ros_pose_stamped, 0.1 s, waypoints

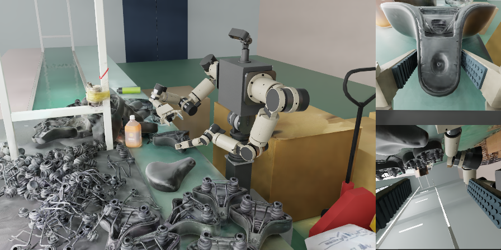R 379 -65 235, -17 97 -16, -95 -12 29, 76. L 323 -147 45, 12 -89 -45, -99 -13 1, 58. Camera 948 1674 884, -32 -88 -34, -94 34 0
right_pose: {position: {x: 0.3788, y: -0.0651, z: 0.2354}, orientation: {x: -0.503, y: 0.570, z: 0.553, w: 0.341}}
right_gripper: {position: 0.0756}
left_pose: {position: {x: 0.3234, y: -0.1465, z: 0.0452}, orientation: {x: 0.642, y: -0.558, z: 0.394, w: 0.348}}
left_gripper: {position: 0.0585}

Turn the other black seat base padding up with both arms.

right_pose: {position: {x: 0.3788, y: -0.0652, z: 0.2354}, orientation: {x: -0.504, y: 0.570, z: 0.552, w: 0.341}}
right_gripper: {position: 0.0755}
left_pose: {position: {x: 0.3225, y: -0.1447, z: 0.0446}, orientation: {x: 0.640, y: -0.561, z: 0.394, w: 0.347}}
left_gripper: {position: 0.0181}
